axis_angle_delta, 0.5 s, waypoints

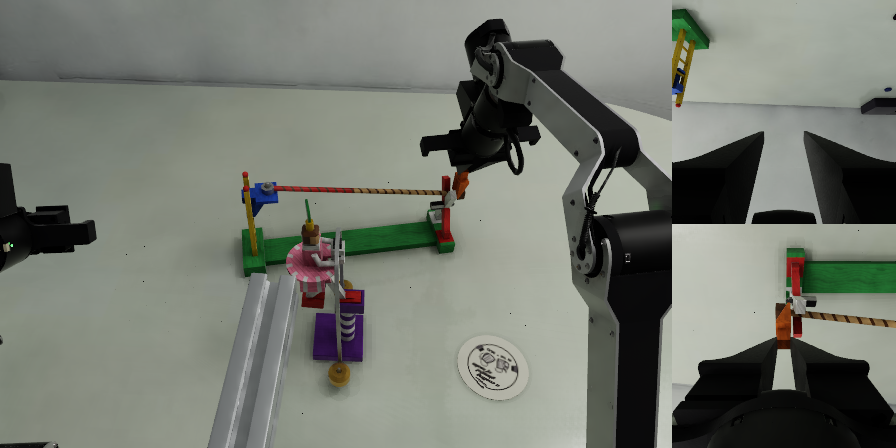R 500 -184 157, 34 8 -94, -23 97 0, 12. L 260 325 259, 81 11 -58, -14 99 0, 35. Camera -122 -37 708, 66 5 -75, 8 -100 0

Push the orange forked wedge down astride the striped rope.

right position: -0.1 0.3 -1.2; rotation: 0.84 -0.51 -0.19 0.3; gripper: 0.0
left position: 0.0 0.0 0.0; gripper: 3.6
